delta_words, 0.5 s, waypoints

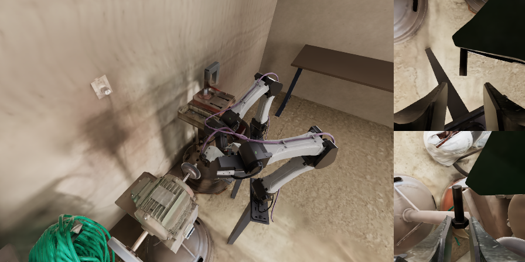R 94 690 395, 7 45 -89, -69 -62 -37, 15. L 110 647 361, -34 79 50, 52 -28 80, 31. Camera 1834, 0 73 68, 100 0 0

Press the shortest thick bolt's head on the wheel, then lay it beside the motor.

R right 5 up 1 near 1 ccw 1 close 15 L down 1 tipaway 0 open 1
